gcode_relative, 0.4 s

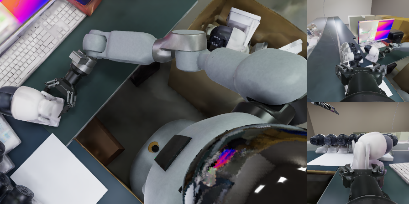R 503 153 59, -1 97 -23, 100 1 0, 90. L 299 462 353, 76 -31 -57, -38 -93 0, 102. Camera 113 25 1047, 12 -14 -98, -76 -65 0

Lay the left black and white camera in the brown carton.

T1 G91 G1 X-0.3 Y5.9 Z-0.6 A0.0 B0.1 C0.1 S49.6
